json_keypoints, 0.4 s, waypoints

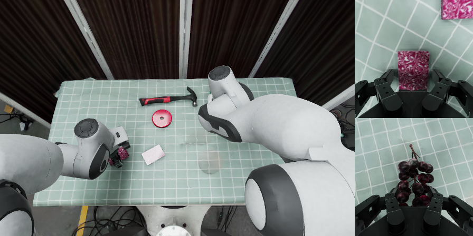R 562 -252 63, -8 -32 -94, -98 21 1, 53. L 400 248 15, 0 0 -100, -86 -51 0, 75. Camera 192 -24 895, 41 1 -91, 3 -100 0
{"right": {"points": [571.6, -212.6, 176.2, 597.4, -259.4, 62.8, 526.2, -243.8, 63.6]}, "left": {"points": [400.3, 248.2, 135.3, 359.4, 224.1, 15.2, 441.2, 272.4, 15.3]}}

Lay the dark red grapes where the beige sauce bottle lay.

{"right": {"points": [512.6, -155.1, 175.8, 539.1, -203.6, 63.3, 468.2, -187.0, 63.0]}, "left": {"points": [396.2, 248.2, 148.8, 351.0, 221.6, 28.8, 441.1, 274.9, 28.7]}}
